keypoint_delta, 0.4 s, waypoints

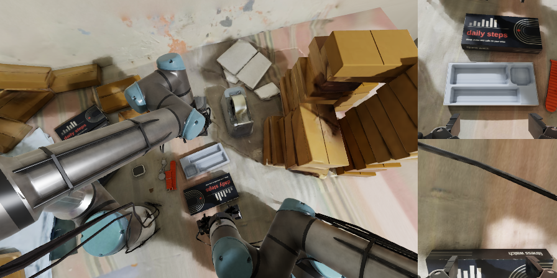R 9 706 -4, -9 95 30, -94 3 -35, 87. L -73 662 276, 16 91 -38, -91 -1 -41, 87. Camera 761, -3 93 37, 100 3 0

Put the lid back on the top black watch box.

R500501499496501498505500501 L534541362492508513505501506
